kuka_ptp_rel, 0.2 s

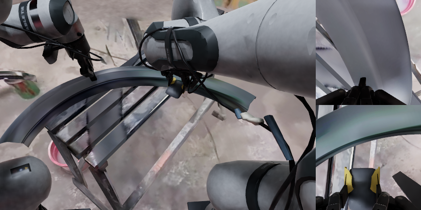R joints -4 -29 24 -152 11 130 44, 386 -148 1056, 12 -2 -99, -55 -83 -5, 51. L joints 27 -4 -37 -134 -19 128 -96, 475 150 1016, -6 -20 -98, 99 13 -8, 0. Camera -132 -25 1602, 62 -7 -78, -7 -100 4

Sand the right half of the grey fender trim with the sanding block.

R: PTP_REL {A1 -3.24, A2 -0.30, A3 -5.29, A4 -1.26, A5 -0.62, A6 0.14, A7 -5.11}
R: GRIP(10.7)
